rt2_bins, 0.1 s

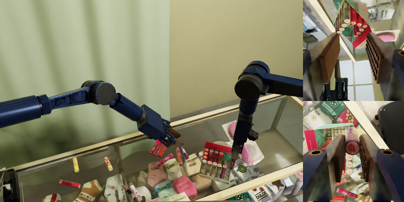R 481 -252 181, -2 0 -100, -94 35 2, 16. L 515 -56 217, 13 -65 -74, 99 14 6, 29. Camera -120 30 936, 76 0 -65, -1 -100 -2

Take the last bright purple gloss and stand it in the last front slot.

0 128 128 125 128 128 128 224 128 128 128 128 128 128 153
